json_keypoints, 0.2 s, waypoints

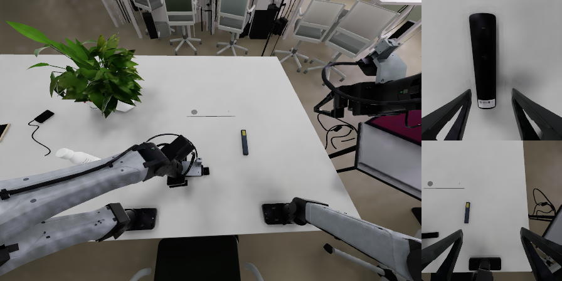R 275 -349 317, 49 1 -87, 3 -100 0, 98. L 160 109 31, -1 -18 -98, -100 -8 2, 67. Camera 61 8 564, 44 -3 -90, -3 -100 2
{"right": {"points": [216.1, -351.1, 421.2, 273.5, -290.3, 316.8, 277.1, -408.5, 316.9]}, "left": {"points": [160.8, 130.4, 149.3, 116.8, 105.9, 32.0, 203.5, 112.5, 30.4]}}

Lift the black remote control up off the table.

{"left": {"points": [165.4, 128.9, 141.5, 124.0, 102.5, 23.8, 210.0, 109.2, 23.6]}}
